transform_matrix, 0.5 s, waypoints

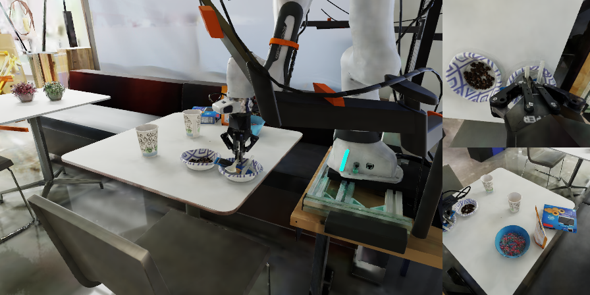R 337 150 48, 0 0 -100, -99 -14 0, 10. Camera -62 979 464, 46 -81 -38, -87 -49 0
matrix: 0.135 -0.991 0.004 0.337 -0.991 -0.135 0.002 0.150 -0.001 -0.005 -1.000 0.048; gripper: 0.010

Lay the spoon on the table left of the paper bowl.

matrix: -0.264 -0.964 0.021 0.396 -0.964 0.264 0.015 0.123 -0.020 -0.016 -1.000 0.086; gripper: 0.000
